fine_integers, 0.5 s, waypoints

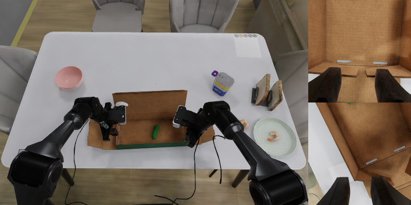R 296 -147 118, 5 24 -97, 92 -38 -5, 21. L 343 146 76, 5 -26 -96, -100 -3 -5, 35. Camera -3 -5 896, 49 -1 -87, -1 -100 1
29646,-14736,11757,-24589,-16419,-2566,2070,34288,14590,7594,21270,-20708,3371,3479

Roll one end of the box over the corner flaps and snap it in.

32200,-26651,10802,-27164,-4041,-3542,326,33916,14719,6994,21248,-20502,2823,3450
